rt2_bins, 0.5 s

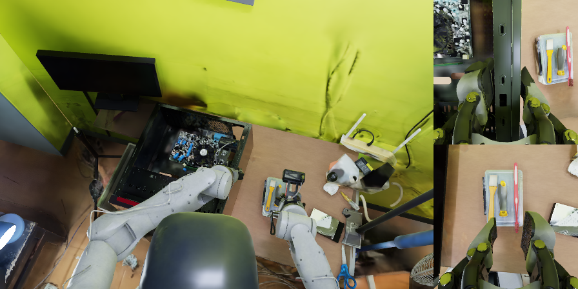R 436 -258 204, 61 -7 -79, -11 -99 -1, 32. L 514 -65 215, 51 -27 -82, -23 -96 18, 28. Camera 70 -29 1368, 42 3 -91, 9 -100 1

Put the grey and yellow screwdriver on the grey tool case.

0 128 128 128 128 128 128 187 125 115 103 145 124 128 255
